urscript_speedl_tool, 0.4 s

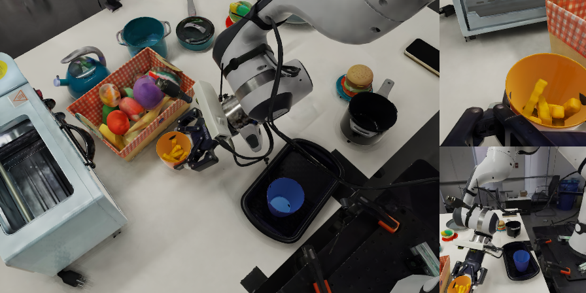R -112 720 349, -81 53 -26, -30 0 95, 72. Camera 766, 0 89 45, 100 1 0

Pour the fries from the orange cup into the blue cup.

speedl(in_tool([0.089, -0.042, -0.128, 0.11, -0.36, 0.04]), a=5)
rq_move(163)
